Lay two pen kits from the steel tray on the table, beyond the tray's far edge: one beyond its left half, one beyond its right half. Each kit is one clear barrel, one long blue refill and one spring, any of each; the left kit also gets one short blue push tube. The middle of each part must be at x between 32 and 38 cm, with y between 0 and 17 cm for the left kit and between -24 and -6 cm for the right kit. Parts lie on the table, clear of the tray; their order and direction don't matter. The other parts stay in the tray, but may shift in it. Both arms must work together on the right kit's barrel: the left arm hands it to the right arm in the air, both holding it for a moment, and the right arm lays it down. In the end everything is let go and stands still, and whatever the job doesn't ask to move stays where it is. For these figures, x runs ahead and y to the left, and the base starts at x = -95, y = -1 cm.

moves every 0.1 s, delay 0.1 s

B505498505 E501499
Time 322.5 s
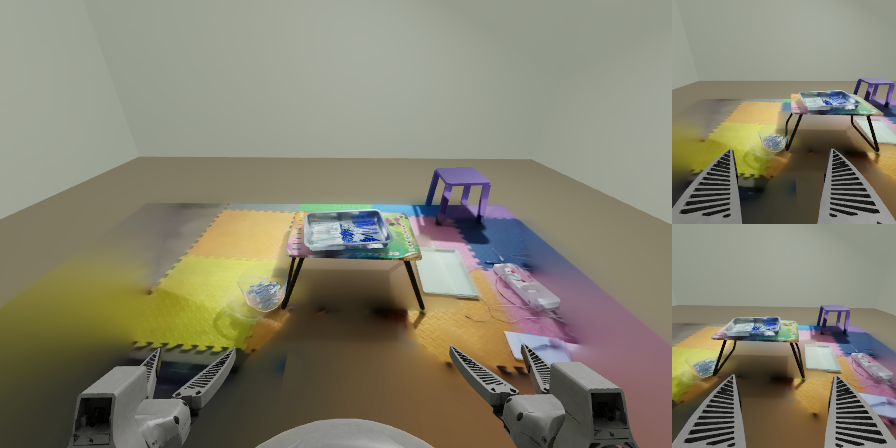C530 R573611331499534594600499501119e556563168 L441611328496535593600501504118e463562167 E500530

B509497507
B514495508
B518494509
B520492510
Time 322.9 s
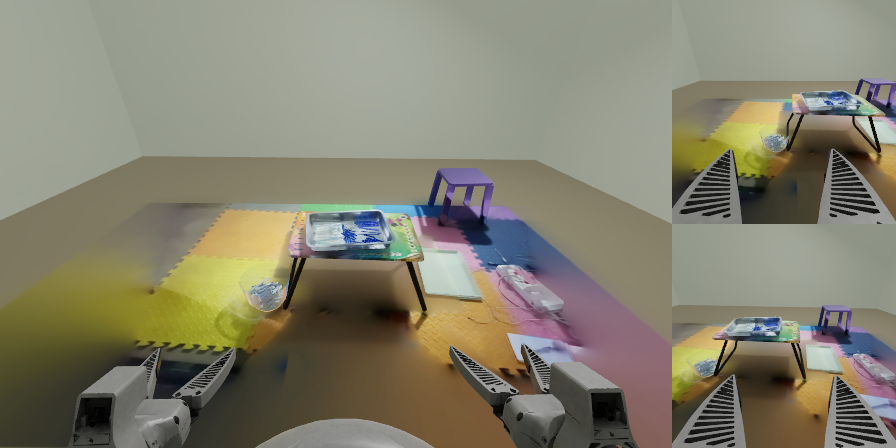C530 R573611331499534594600499502119e556563168 L441611328495535593600501505119e463562167 E500530

B521492510
B521492510
B521492510
B520492510
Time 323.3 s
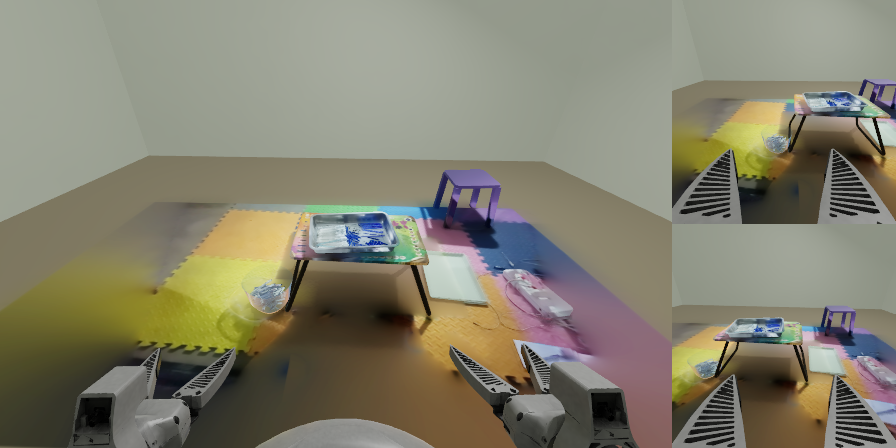C529 R570612332499534594600499502119e554564169 L439612329495535593600501505119e461563168 E500530

B520491510
B520491510
B520491510
B521491510
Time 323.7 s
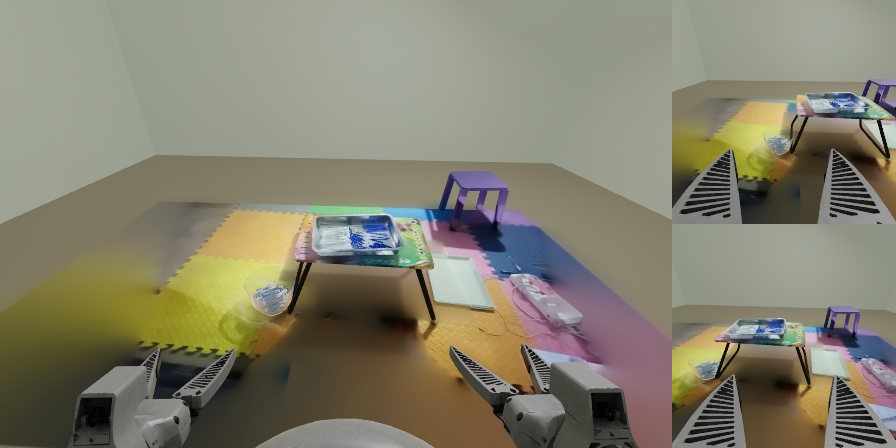C530 R569612332499534594600499501119e551564169 L437613330496535593600501504119e458563168 E500530

B521491510
B521491510
B521492510
B521492510
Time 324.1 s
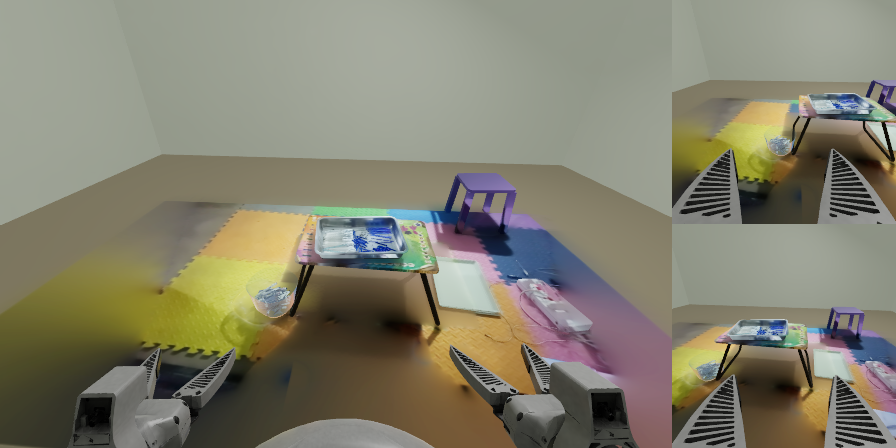C530 R571611329499534594600499501119e554563167 L439611327495535593600501504119e461562166 E500530

B520492510
B520491510
B520491510
B520491510
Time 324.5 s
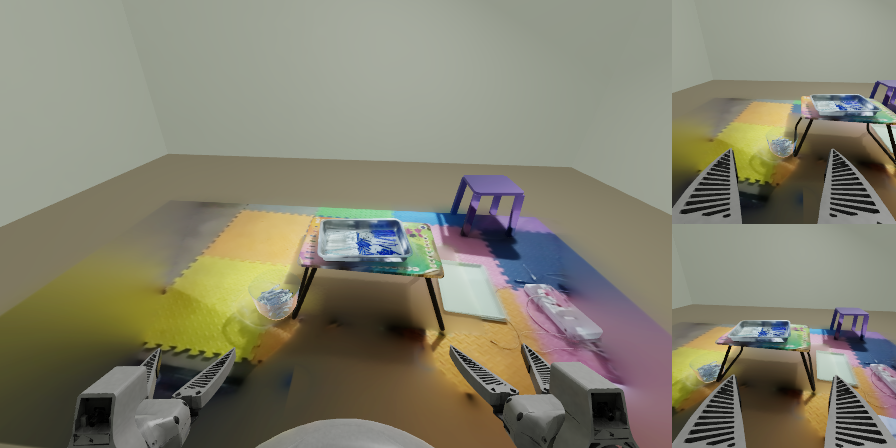C530 R569611333498534594600499502119e553563170 L437612330495535593600501505119e460562169 E500530

B521491510
B521491510
B521492510
B521492510
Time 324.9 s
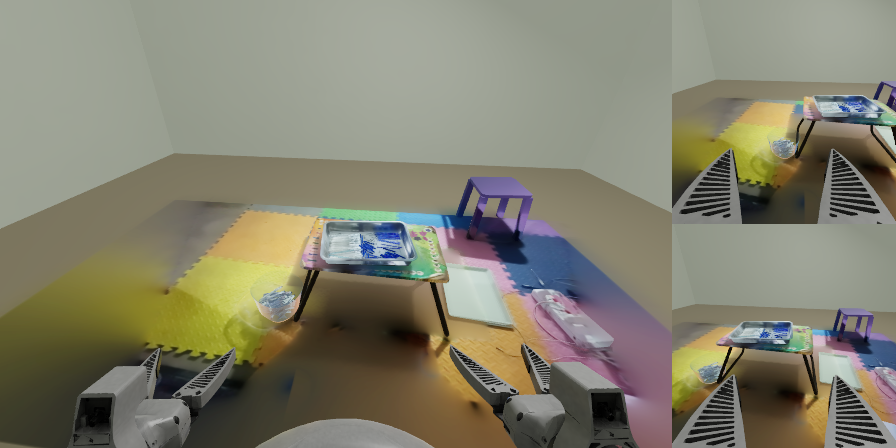C530 R568610332499534594600499501119e551562169 L437610329496535593600501504119e458561168 E500530

B520492510
B520491510
B520491510
B520491510
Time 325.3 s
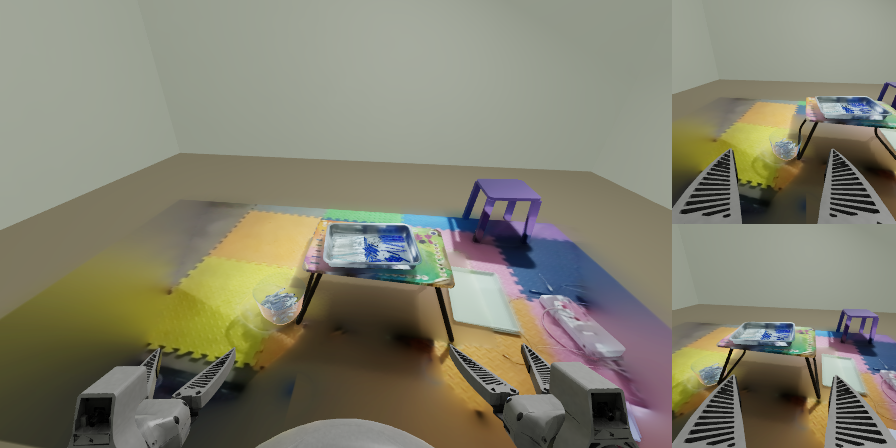C530 R569612329499534594600499502119e552564166 L437612326495535593600501505119e459563165 E500530

B520491510
B521491510
B521491510
B521491510
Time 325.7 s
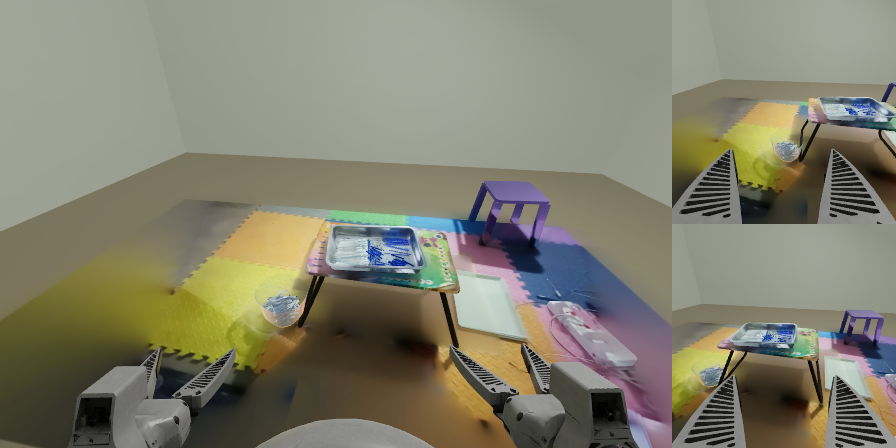C530 R569610331499534594600499502119e553562168 L437611328495535593600501505119e459562167 E500530

B520492510
B520492510
B520492510
B520491510
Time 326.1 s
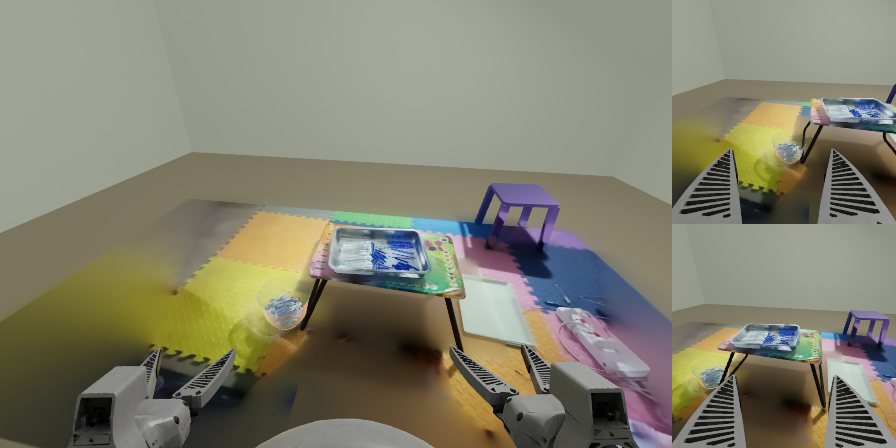C530 R569613330500534594600499500119e550565167 L437613329497535594600501503119e457564167 E500530

B520491510
B520491510
B521491510
B521491511
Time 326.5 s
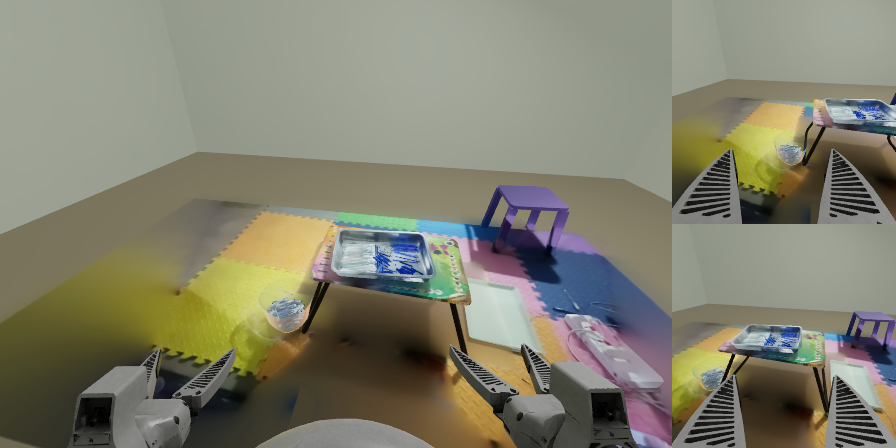C530 R571612336500534594600499501119e553564173 L439613334496535593600501504119e460563172 E500530

B521491511
B520491510
B520491510
B520491510
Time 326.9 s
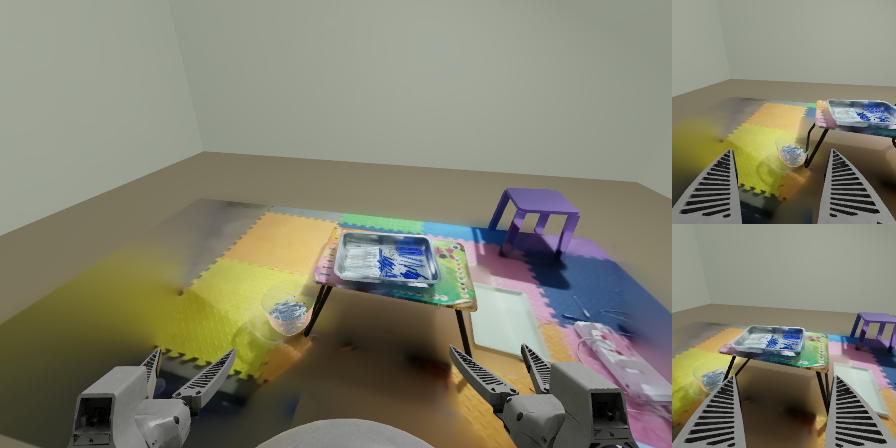C529 R567612329500534594600499501119e548564166 L435612327496535594600501504119e455563166 E500530

B520492510
B520492510
B520492510
B520491510
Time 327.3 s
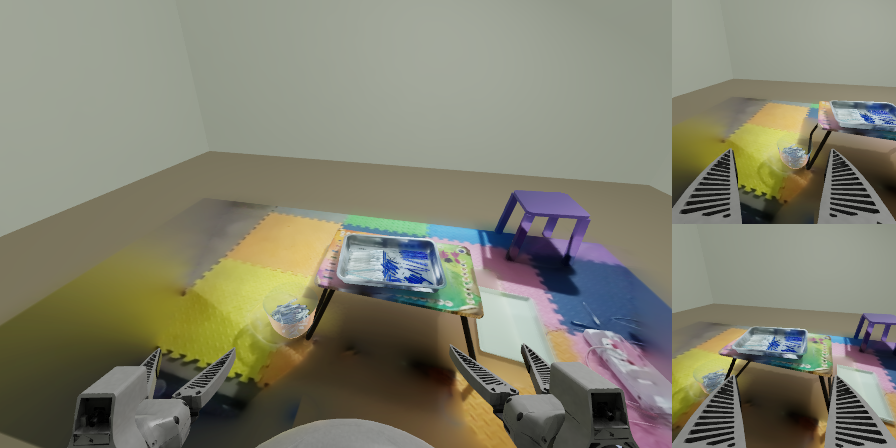C530 R570611330499534594600499502119e554563167 L439612327495535593600501505119e461562165 E500530

B520491510
B520491510
B520491510
B520491510
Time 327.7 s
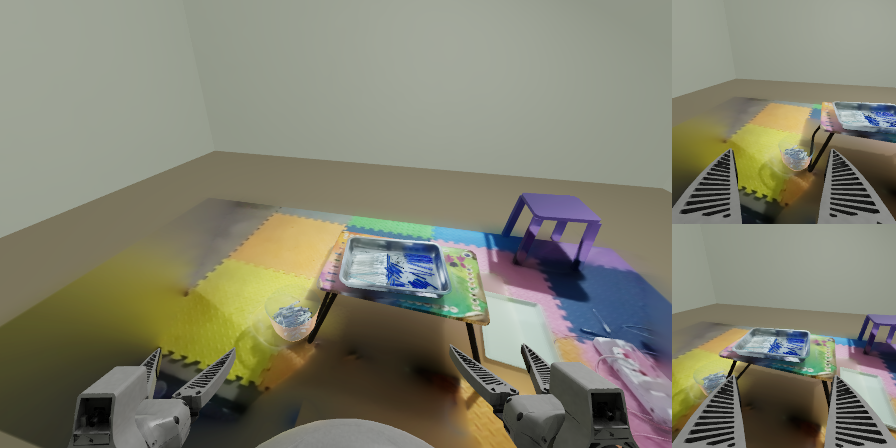C530 R568612335499534594600499502119e551564172 L436613332495535593600501505119e458563171 E500530

B520491510
B520491510
B520491510
B520491510
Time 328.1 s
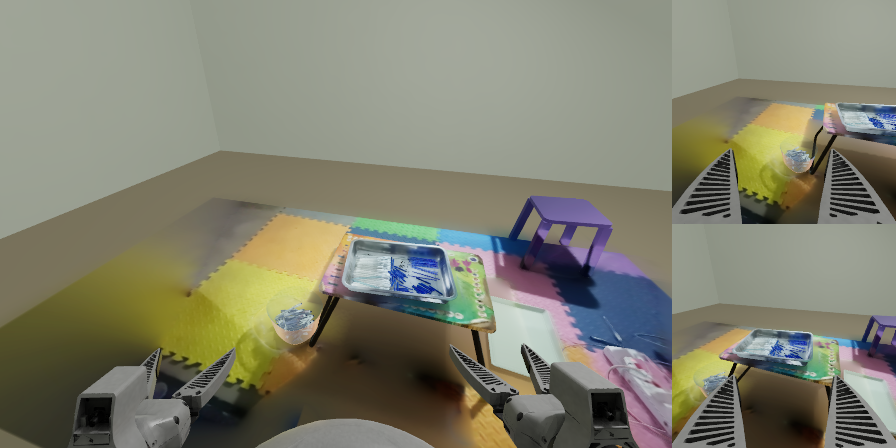C530 R567611330499534594600499501119e550563167 L435611328496535593600501504119e457562167 E500530

B520491510
B520491510
B520491510
B520491510
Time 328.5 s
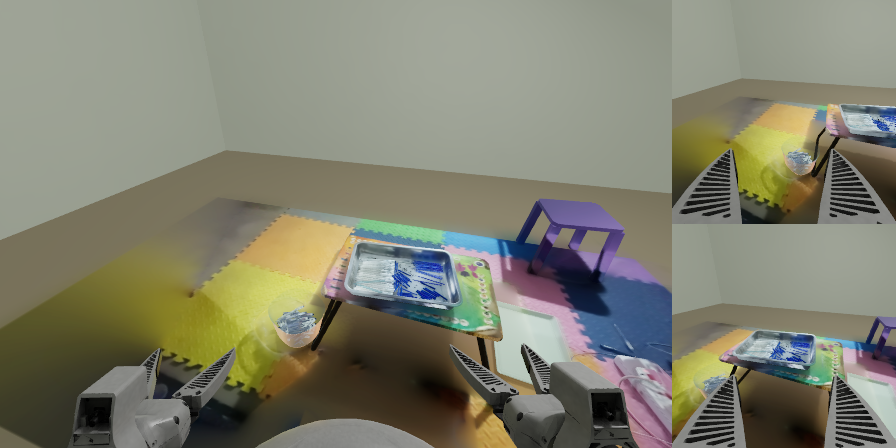C529 R572611332498534594600499503119e558563169 L441612328494535593600501506119e465563167 E500530

B520491510
B520492510
B520492510
B520492510
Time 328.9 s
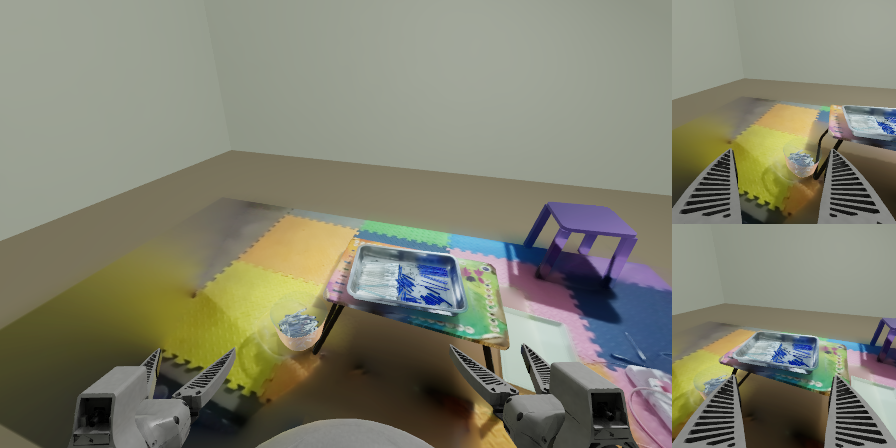C529 R570610329499534594600499501119e553562166 L439611327496535593600501504119e460561166 E500530

B520491510
B520491510
B520491510
B520491510
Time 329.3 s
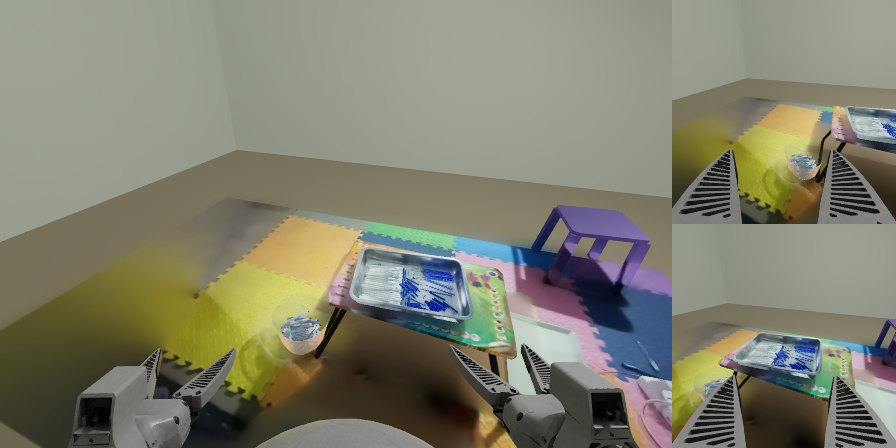C530 R571610330499534594600499502119e555562167 L440611327495535593600501505119e462562166 E500530

B520491510
B520491510
B520491510
B520491510
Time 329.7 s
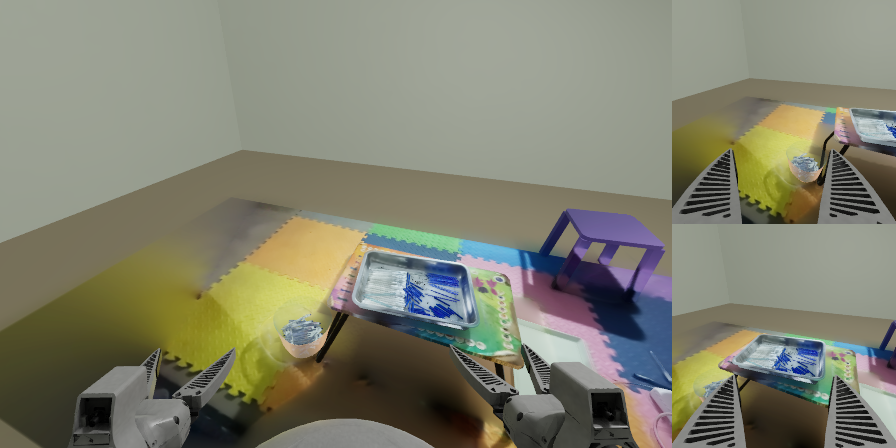C530 R567611330500534594600499501119e550563167 L436611328496535594600501504119e456562166 E500530

B520491510
B520491510
B520492510
B520492510
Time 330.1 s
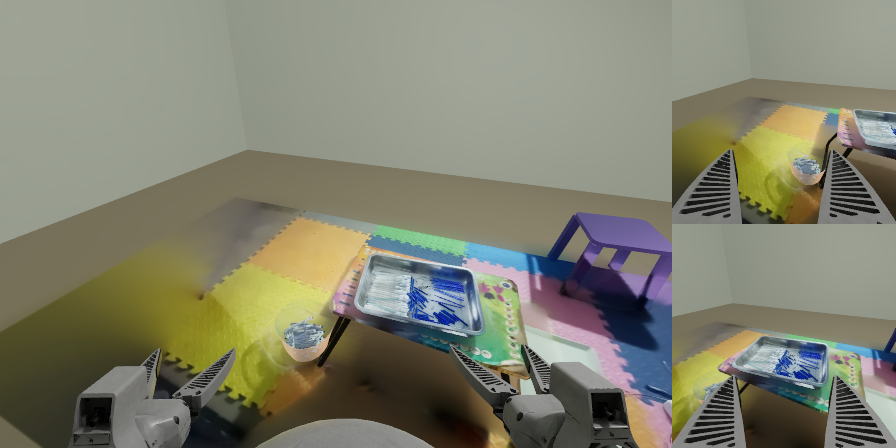C530 R567614328500534594600499501119e549566165 L435614326496535594600501504119e456565165 E500530

B520492510
B520492510
B521492510
B521492510
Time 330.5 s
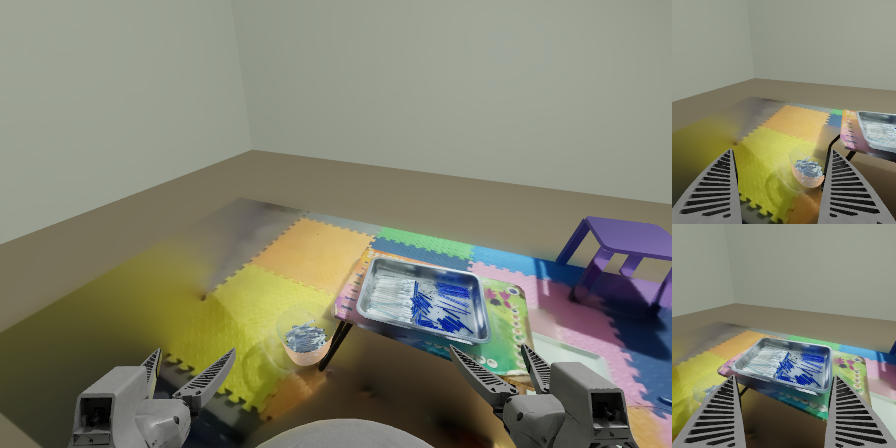C531 R568613331499534594600499501119e551565168 L436613328496535593600501504119e458564167 E500530

B521493510
B521493510
B521493510
B521493510
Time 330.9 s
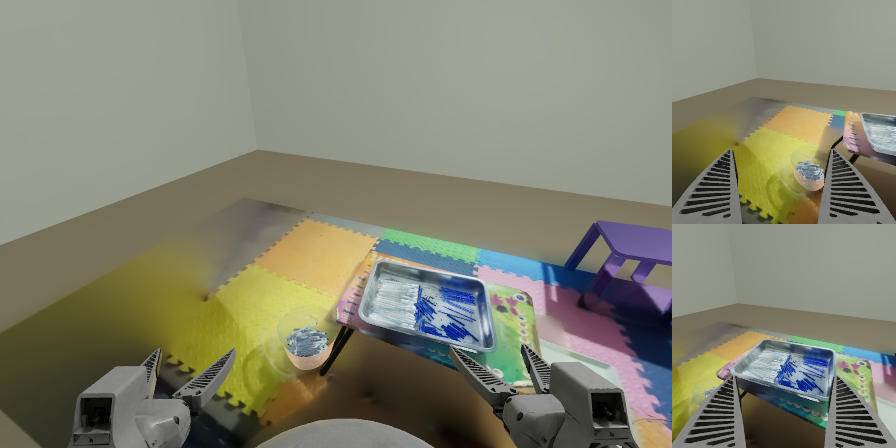C530 R569615325500534594600499500119e550567162 L437616324496535594600501503119e457567162 E500530

B521494510
B521494510
B521495510
B521495510
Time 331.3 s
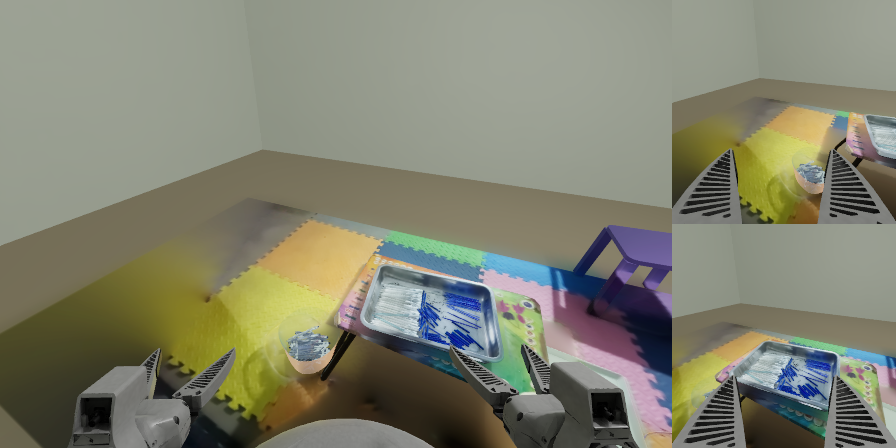C529 R569611332499534594600499502119e553563169 L437612329495535593600501505119e459562167 E500530

B521495511
B521494510
B521494510
B521494510
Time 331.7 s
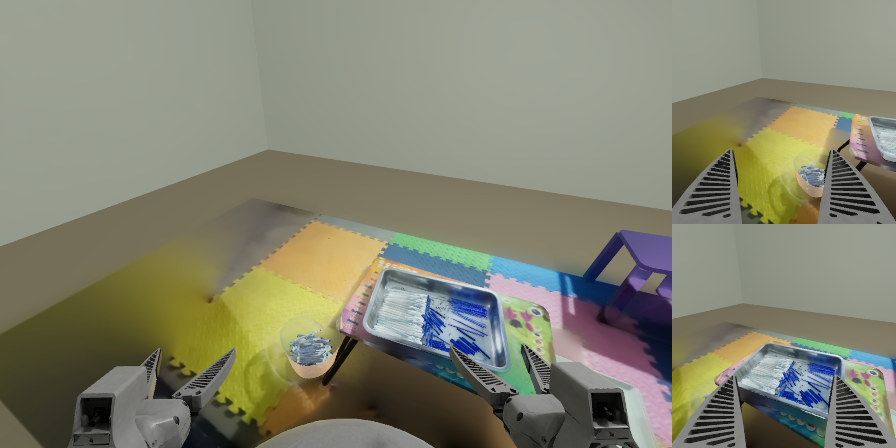C531 R568614326500534594600499500119e549566163 L436614325497535594600501503119e456565163 E500530

B522494510
B522495510
B522495510
B522495510
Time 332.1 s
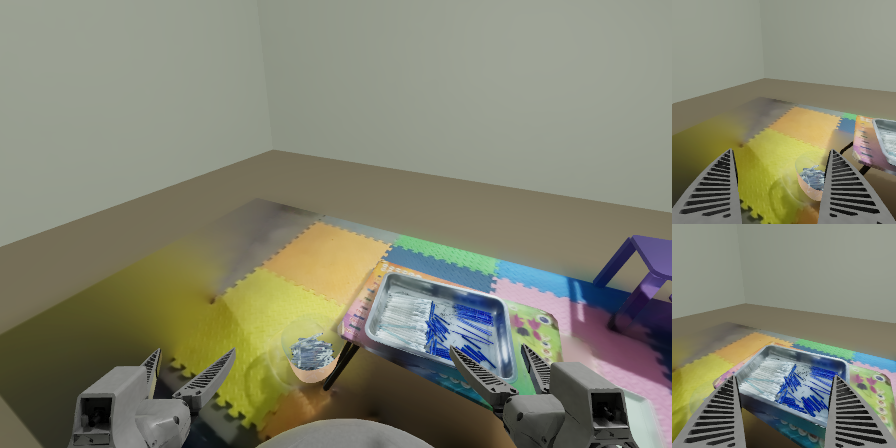C530 R569614327500534594600499501119e551566164 L437615326496535594600501504119e458566164 E500530

B521495510
B521494510
B521494511
B521494510
